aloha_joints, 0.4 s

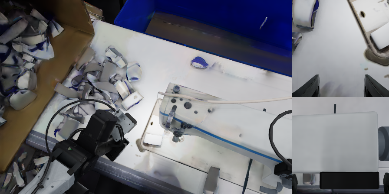R joints -13 77 98 -85 -6 -12, 273 -275 309, 47 0 -89, 1 -100 0, 98. L joints -11 48 25 -33 1 12, 223 184 74, 55 -12 -83, -36 -93 -10, 51. Camera 46 27 812, 40 15 -90, 36 -93 0
[-0.193, 0.834, 0.432, -0.574, 0.017, 0.207, 0.52, -0.234, 1.339, 1.718, -1.475, -0.112, -0.213, 1.00]

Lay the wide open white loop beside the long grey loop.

[0.143, 1.065, 0.634, -0.693, 0.359, 0.842, 0.51, -0.234, 1.339, 1.718, -1.475, -0.112, -0.213, 1.00]
